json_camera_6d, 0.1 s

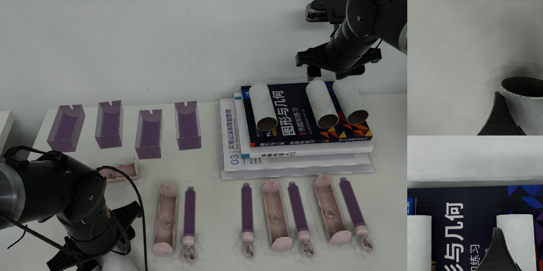R 240 -125 678, 2 22 98, 100 -4 -1, 50. L -153 190 553, 0 62 79, 76 -51 41, 38. Camera 565, -4 -67 -74
{"right": {"position": [0.240, -0.125, 0.678], "rotation": [-0.040, -0.975, 0.217, 0.999, -0.043, -0.008], "gripper": 0.050}, "left": {"position": [-0.153, 0.190, 0.553], "rotation": [-0.653, -0.597, 0.466, 0.757, -0.512, 0.405], "gripper": 0.038}}

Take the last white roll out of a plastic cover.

{"right": {"position": [0.240, -0.125, 0.678], "rotation": [-0.040, -0.975, 0.217, 0.999, -0.043, -0.008], "gripper": 0.050}, "left": {"position": [-0.155, 0.201, 0.561], "rotation": [-0.652, -0.598, 0.466, 0.758, -0.501, 0.418], "gripper": 0.032}}
